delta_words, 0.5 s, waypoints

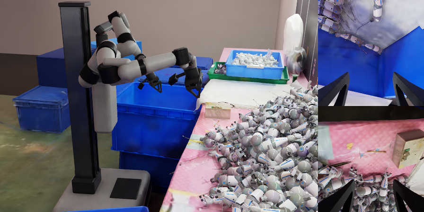R 173 472 1470, 33 91 25, 16 -32 93, 51. L 1 678 2156, 49 87 3, -25 11 96, 59. Camera 651, 0 34 94, 100 0 0

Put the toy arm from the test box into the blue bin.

done
